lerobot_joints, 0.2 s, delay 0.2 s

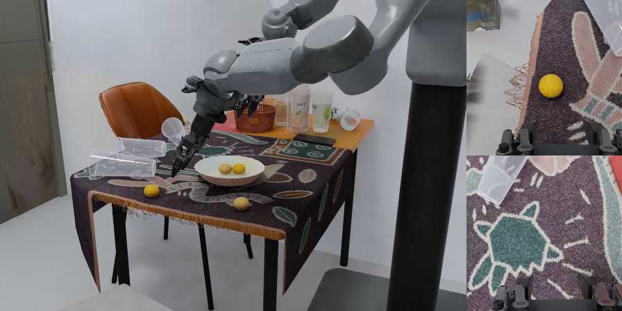R joints 18 50 -80 88 147 -4 52, 567 -163 121, 36 1 -93, -30 -94 -13, 54. L joints 30 -46 19 -84 -89 41 -45, 563 278 78, 48 3 -88, 8 -100 1, 56. Camera -13 1267 493, 38 -87 -31, -92 -40 0
{"right_j1.pos": 17.6, "right_j2.pos": 50.4, "right_j3.pos": -79.7, "right_j4.pos": 88.3, "right_j5.pos": 146.7, "right_j6.pos": -3.6, "right_j7.pos": 52.0, "right_grip.pos": 61, "left_j1.pos": 30.0, "left_j2.pos": -45.9, "left_j3.pos": 18.6, "left_j4.pos": -84.5, "left_j5.pos": -89.4, "left_j6.pos": 41.1, "left_j7.pos": -45.1, "left_grip.pos": 62}

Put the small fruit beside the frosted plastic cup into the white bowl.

{"right_j1.pos": 16.2, "right_j2.pos": 44.3, "right_j3.pos": -77.8, "right_j4.pos": 83.2, "right_j5.pos": 146.9, "right_j6.pos": 1.3, "right_j7.pos": 55.7, "right_grip.pos": 62, "left_j1.pos": 17.2, "left_j2.pos": -49.6, "left_j3.pos": 30.1, "left_j4.pos": -69.8, "left_j5.pos": -94.5, "left_j6.pos": 41.2, "left_j7.pos": -41.5, "left_grip.pos": 62}
